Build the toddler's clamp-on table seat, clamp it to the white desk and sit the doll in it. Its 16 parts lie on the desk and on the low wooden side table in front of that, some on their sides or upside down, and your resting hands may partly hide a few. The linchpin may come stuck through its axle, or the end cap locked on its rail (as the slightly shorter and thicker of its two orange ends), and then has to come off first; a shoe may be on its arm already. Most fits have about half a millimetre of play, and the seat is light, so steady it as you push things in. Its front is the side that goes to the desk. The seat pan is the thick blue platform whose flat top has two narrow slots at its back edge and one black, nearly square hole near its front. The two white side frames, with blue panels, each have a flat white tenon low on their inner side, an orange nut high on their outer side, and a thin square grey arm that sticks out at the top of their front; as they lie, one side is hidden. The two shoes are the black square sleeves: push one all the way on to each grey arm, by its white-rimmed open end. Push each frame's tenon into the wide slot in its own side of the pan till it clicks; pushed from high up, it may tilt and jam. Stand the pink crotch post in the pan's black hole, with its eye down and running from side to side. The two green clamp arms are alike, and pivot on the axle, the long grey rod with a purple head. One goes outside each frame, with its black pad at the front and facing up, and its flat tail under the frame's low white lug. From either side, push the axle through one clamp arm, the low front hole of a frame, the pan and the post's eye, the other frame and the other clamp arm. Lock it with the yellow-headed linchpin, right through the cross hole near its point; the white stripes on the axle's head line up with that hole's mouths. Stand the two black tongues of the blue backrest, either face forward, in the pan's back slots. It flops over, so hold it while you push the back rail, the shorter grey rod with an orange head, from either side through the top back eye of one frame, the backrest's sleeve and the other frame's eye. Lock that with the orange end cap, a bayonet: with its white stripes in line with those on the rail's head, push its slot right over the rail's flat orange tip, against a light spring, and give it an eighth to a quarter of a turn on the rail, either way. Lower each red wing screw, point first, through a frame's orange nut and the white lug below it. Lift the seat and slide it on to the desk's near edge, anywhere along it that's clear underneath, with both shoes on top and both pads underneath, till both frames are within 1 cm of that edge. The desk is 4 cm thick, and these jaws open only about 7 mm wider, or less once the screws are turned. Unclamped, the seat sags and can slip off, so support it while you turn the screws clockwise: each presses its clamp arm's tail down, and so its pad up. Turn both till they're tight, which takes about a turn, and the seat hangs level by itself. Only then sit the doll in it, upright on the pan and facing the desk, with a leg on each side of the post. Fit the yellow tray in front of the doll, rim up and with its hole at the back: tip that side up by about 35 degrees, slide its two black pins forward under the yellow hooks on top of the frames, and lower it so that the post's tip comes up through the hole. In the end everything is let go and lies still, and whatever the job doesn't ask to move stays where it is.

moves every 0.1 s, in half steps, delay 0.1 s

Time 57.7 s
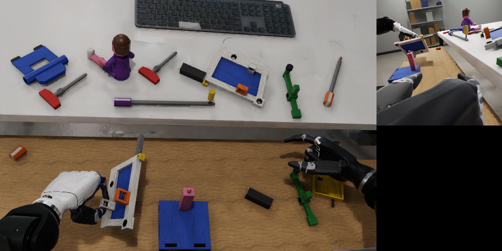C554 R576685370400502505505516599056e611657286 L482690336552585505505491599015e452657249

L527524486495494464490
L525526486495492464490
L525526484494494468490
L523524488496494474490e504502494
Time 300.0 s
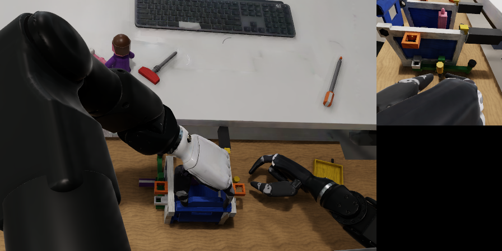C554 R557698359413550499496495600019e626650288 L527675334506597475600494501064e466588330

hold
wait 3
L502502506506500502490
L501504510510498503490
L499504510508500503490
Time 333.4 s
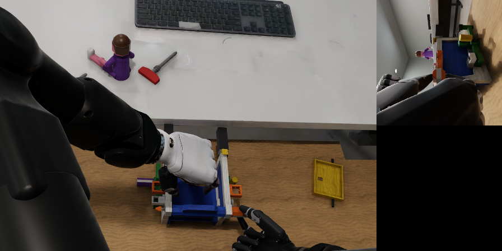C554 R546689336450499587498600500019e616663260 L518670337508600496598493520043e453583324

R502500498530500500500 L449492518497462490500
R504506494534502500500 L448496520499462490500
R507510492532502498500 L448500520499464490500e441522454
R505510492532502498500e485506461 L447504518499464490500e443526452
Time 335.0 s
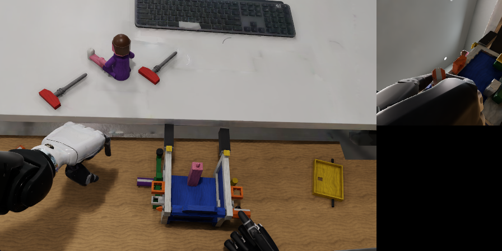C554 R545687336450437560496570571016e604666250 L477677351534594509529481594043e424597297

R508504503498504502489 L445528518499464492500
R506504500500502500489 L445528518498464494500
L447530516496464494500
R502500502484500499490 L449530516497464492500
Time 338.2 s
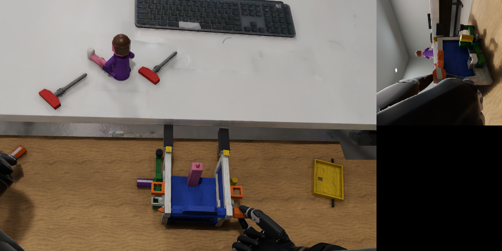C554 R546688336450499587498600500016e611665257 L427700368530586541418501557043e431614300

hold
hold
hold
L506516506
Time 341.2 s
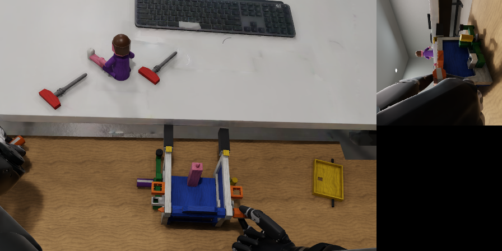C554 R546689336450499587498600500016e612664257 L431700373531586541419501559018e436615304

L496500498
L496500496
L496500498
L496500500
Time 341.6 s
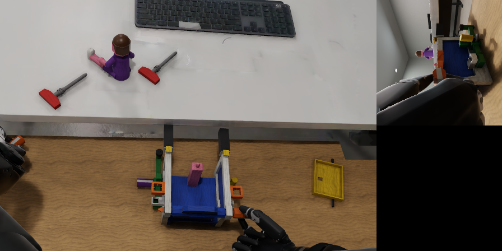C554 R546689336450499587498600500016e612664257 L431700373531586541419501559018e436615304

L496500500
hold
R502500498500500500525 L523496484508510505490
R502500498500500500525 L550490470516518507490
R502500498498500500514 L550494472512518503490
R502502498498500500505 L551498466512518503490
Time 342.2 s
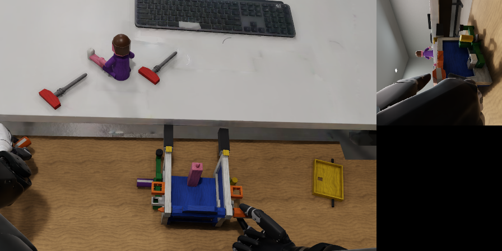C554 R546689336450499587498600500028e612664257 L436698370530584544424493564018e434614303

R502502498 L555492464518520507490
R504502498e515496509 L549500465510516503490
R504500496e517494511 L551502464510518503490
L559490466518522507490
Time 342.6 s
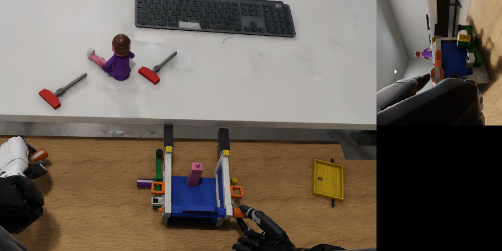C554 R546689336450500587498600499029e613664257 L445697364531581549433483572018e433615301

L550496470512516503490
R498500498514500499500 L553500466510518503490e492526471
R500500496526500500500 L563494464516522505490e482546441
R501508490518500499500 L547500465510514503490
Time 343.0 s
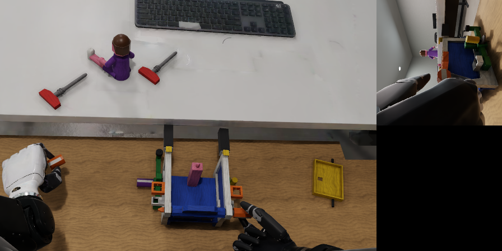C554 R546686337450492586498600508029e614664257 L456694359535577553446470579018e432619297

R503516486516500497500 L537506459510510503490
R503508492526500500500 L553498460516518505490
R503512490520500499500 L545500463510514501490
R503514488518500497500 L545506459508514503490
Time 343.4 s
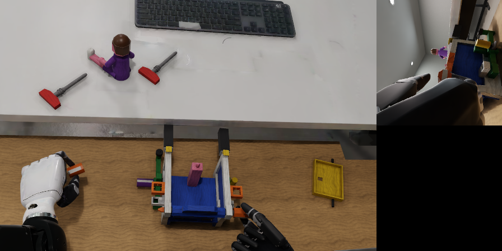C554 R546686336450477583497597525029e614664253 L465692353538573556456461581018e430627287

R503508492526500498500 L559494462516520507490
R501510492518500499500 L550498468512514503490
R501512490518500499500 L549502463510514503490
R499506492526500500500 L557496462516520507490
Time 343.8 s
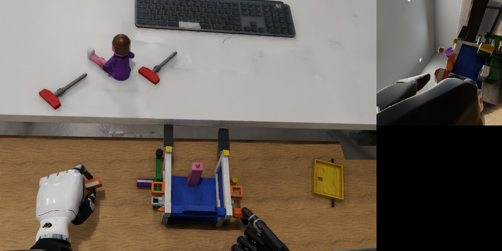C554 R547687336449464579498591540029e614664250 L475691347541570558468451581018e431632280

R501512492518502499500 L548496469512516503490
R499512492518502499500e473506482 L550498468510516503490
R498506494526500500500e469508484 L554494468514518507490e513530465
R502510496518502499500 L548496471512514505490
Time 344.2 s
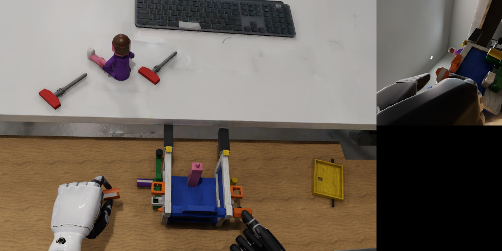C554 R546687335449450571498583556029e611665249 L485689342546565560482440578018e432637275

R502510498514502499500 L536506469504508502490e520548411
R502504498516502499500 L529508466502506502490
R500506500514500499500e471506492 L528506472504508500490
R498504500512500499500e469506490 L527502482506508500490
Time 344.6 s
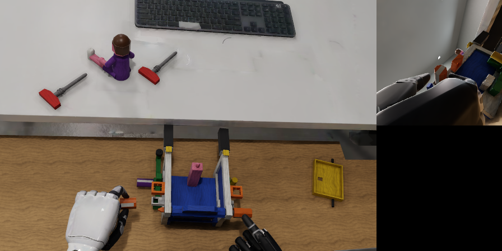C554 R547688334449442564498575566029e608665248 L492689336549563560491435576018e435644263

R500502500508502501500 L525498488506508502490e514518469
R500506496506502500500 L521498489504506502490e515520463
R500504498 L513504487498502498490
R498502500502500498487 L511504489
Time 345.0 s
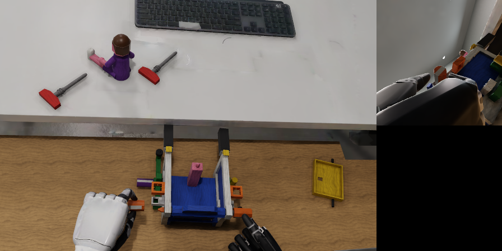C554 R547688335450439561498571570029e604666247 L495688335550562561495432573018e437647259

R496498500502500500487e481502489 L506500494
R496498500500500500495e477502486 L506500498e514514471
L506500498e517518463
R498502498500500500480 L502506494
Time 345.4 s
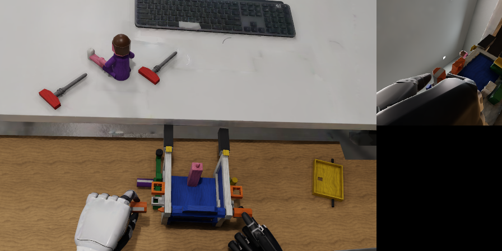C554 R547688335450438560499570571023e601666247 L496687335551561561496431573018e438648257

R500502498500500498480 L505506492
R498500498500500498488
R498500498500500500488
R500502498500500500488
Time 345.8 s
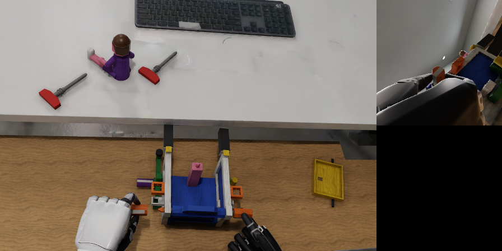C554 R547688335450438561499571571017e601666246 L497688334551562560495433574018e439649255

hold
hold
hold
hold
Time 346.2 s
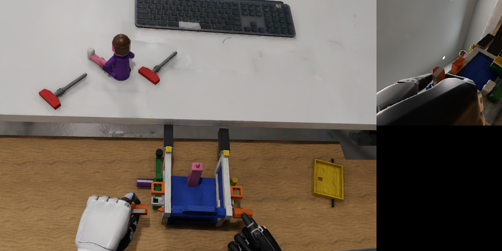C554 R547688335450438561499571571017e601666246 L497688334551562560495432573018e439649254

R500502500484500499490
R500502500470500498490
R502500498464500499490
R502498498464500499490 Le514512475
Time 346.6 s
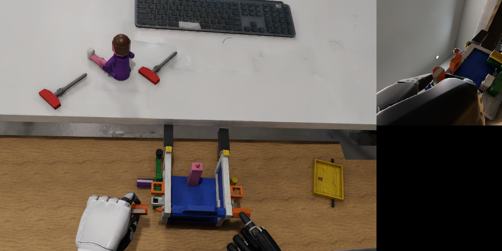C554 R546688335449447568499580560017e602666244 L497688334551562560496432574018e439649254

R502498500466500500490 Le518514469
R502498500466500502490 L496504498
R500496500466500500490 L500504498
R498494500466500500490
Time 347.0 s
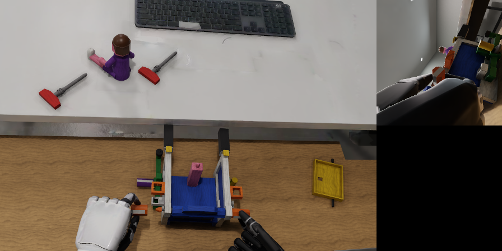C554 R546689335450467580499593538017e604666243 L497688334551562560495433574018e441651250

R496494502466500502490e522500534 Le518512473
R494494504466500500490e527500544 Le522514470
R494492504468496498490 L498502496
R494492506468496500490 L500504496
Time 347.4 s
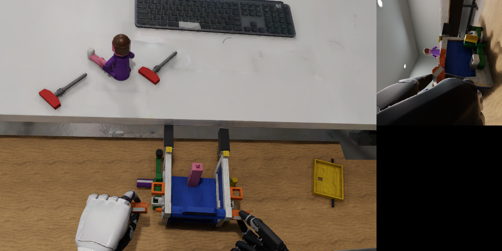C554 R545689334451490586499599511017e606666247 L497688334551561560495432573018e443652248

R498492506482498501490
R498492506e511498521 Le511508487
Re511498513 Le511506487
hold
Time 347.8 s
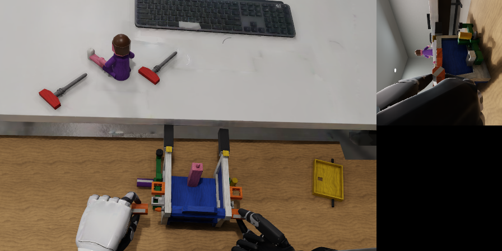C554 R545689335450500587499600500017e606666251 L497688334551562560496432573018e444652247

hold
hold
hold
hold
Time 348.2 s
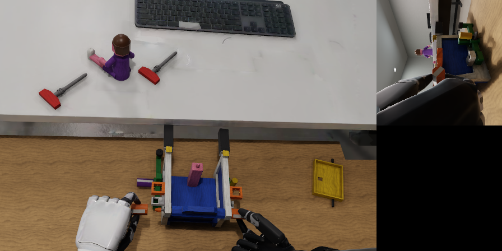C554 R545689335450500586499600500017e607666252 L497688334551562560495432574018e445653246

hold
hold
L506498500508502501490
L510498501514504501490
L514496501516506499490
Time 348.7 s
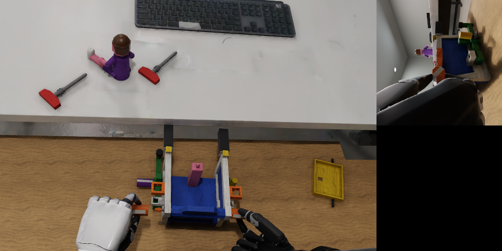C554 R545689335449500586499600500017e607666252 L497688334551560561497430572018e445653246

L514498501516506499490
L508496505510502501490e518512497
L504496504e513508493
L500496504
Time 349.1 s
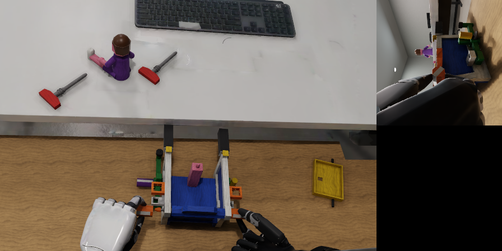C554 R545689335449500586499600500017e607666252 L499688334553556564500425566018e448655246

hold
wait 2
L502498500506500498490
L502498502512500499490
L504498502514500499490
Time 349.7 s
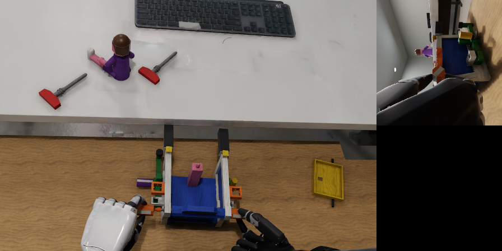C554 R545689335449500586499600500017e607666252 L500688334553554565499423564018e449656246

L504500502512500499490
L506498502508500499490
L506496504
L506496502
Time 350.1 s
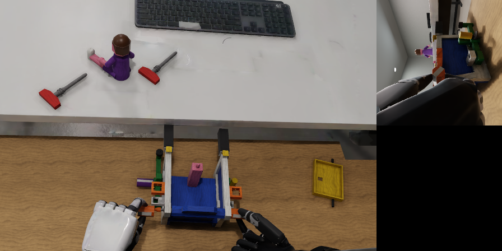C554 R545689335449500586499600500017e607666252 L500689334553550568498420560018e451657247

L506496502e515508491
L508496503e515508489
L508498501
L506500498
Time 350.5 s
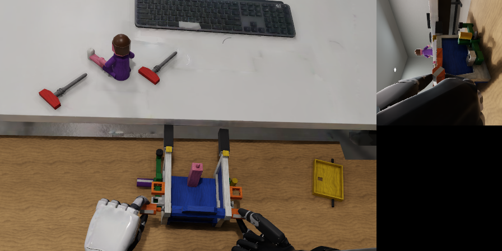C554 R545689335450500586499600499017e607666252 L501688334553549569499419558018e453658246

L506500498
L508500501
L512498501
L514498499
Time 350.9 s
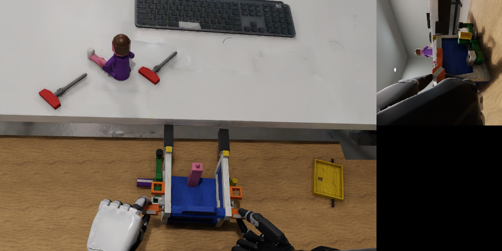C554 R545689335450500586499600499017e607666252 L502688334553549569498419558018e454658246

L514498499
L514498499
L514498501e517508493
L510498501e513506493
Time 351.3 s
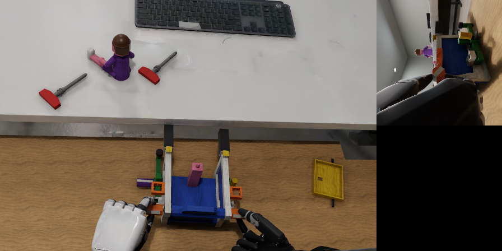C554 R545689335450500586499600499017e607666252 L504688334553549569499419558018e455659246

L506498498
hold
hold
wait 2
R500502500510500499490 L502500500488500499490
